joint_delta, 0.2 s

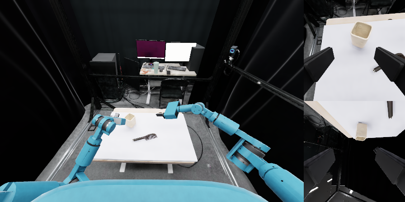R joints 151 -80 29 67 78 -41 -34, 652 -58 276, 37 79 -48, -92 38 -10, 72. L joints -106 -101 122 -109 18 91 -20, 604 254 214, 65 -7 -76, -12 -99 -1, 72. Torso joints 173. Base. Camera 57 -1 834, 79 0 -61, 1 -100 0

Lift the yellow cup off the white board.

B510498500
